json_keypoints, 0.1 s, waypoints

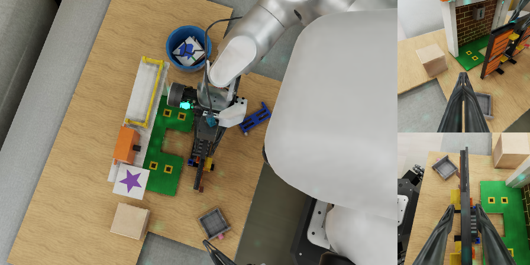R 233 11 151, -8 74 -67, 99 12 1, 25. L 167 173 148, 84 -48 -25, -49 -87 0, 0. Camera 202 130 955, 6 -17 -98, -94 -34 0
{"right": {"points": [243.0, -78.0, 231.5, 211.0, 8.0, 150.9, 255.7, 13.2, 151.3]}, "left": {"points": [65.6, 229.7, 178.3, 161.9, 163.9, 148.4, 171.7, 181.3, 148.4]}}

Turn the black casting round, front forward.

{"right": {"points": [242.4, -75.2, 227.7, 210.1, 10.7, 147.1, 255.3, 15.9, 147.4]}, "left": {"points": [64.1, 233.1, 179.3, 160.8, 167.3, 150.6, 170.6, 184.7, 150.7]}}
